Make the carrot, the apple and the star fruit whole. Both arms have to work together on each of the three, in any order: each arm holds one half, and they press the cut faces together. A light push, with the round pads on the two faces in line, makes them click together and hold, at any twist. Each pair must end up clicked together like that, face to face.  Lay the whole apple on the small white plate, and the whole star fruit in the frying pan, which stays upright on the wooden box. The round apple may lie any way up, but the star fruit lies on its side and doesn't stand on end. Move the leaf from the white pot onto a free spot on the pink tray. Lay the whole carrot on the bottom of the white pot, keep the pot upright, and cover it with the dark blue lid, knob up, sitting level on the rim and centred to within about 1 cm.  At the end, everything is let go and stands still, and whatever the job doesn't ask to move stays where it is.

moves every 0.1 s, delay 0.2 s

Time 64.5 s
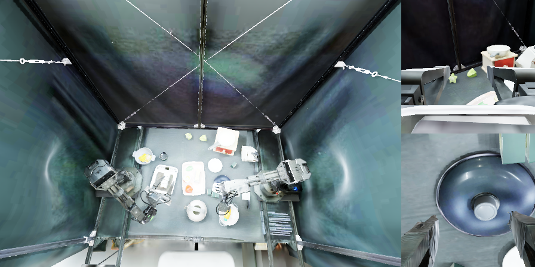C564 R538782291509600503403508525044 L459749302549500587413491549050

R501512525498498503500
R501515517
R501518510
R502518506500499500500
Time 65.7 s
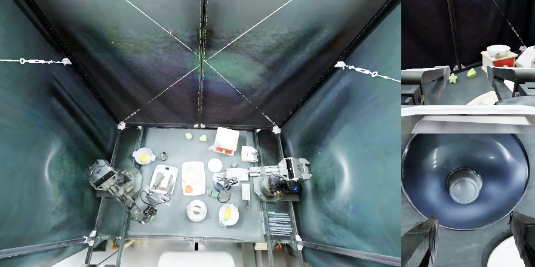C564 R538791306499600497402499521044 L459749302549500587413491549050

R503508502
R503508502
R503508502
R503508501
R503508501
R502507502
R502507501
R502507501
R502507501
R502507502
R502507501
R501506501
R501505502
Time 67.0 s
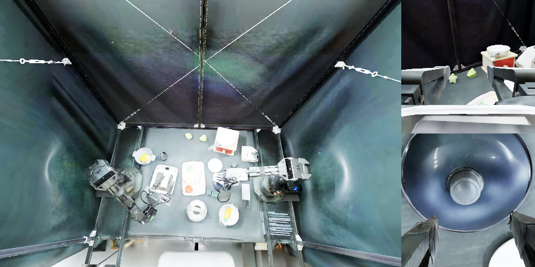C564 R538792306499600497402500521044 L459749302549500587413491549050

R501505501
R502505502
R502505501
R502505501
R502505501
R502505502
R501505502
R502505501
R502515501502500499500
R502525502503501498500
R503522501503500498500
R502521500
R502521498
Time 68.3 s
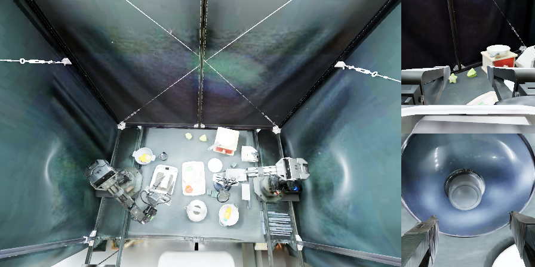C564 R538796307500600499403500522044 L459749302549500587413491549050

R502520498
R502517498
R503516499
R504515499
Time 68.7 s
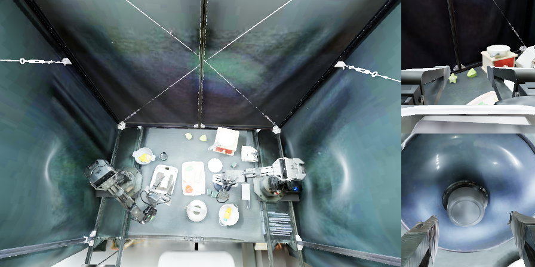C564 R538802307500600500403500522044 L459749302549500587413491549050

R503512499
R503512499
R503512499
R503512499
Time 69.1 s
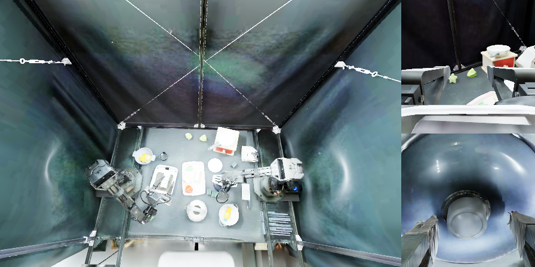C564 R538805307500600500403500522044 L459749302549500587413491549050

R503509499
R503507498
R504506499
R503505499
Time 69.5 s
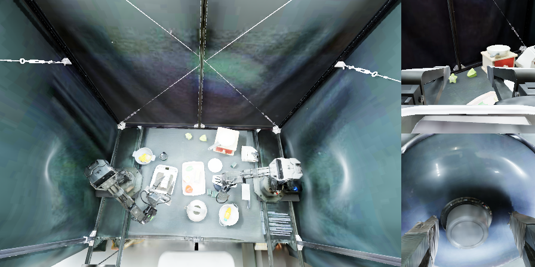C564 R538807307500600500403500522044 L459749302549500587413491549050

R503505498
R503506499
R503505499
R503505498
R504506499
R503505499
R503505498
R503505499
R504506499
R504505498
R503505498
R503505498501500499494
R504505498501499499494
R503505499501499499488
R503505498500499499488
R502504498500499499488
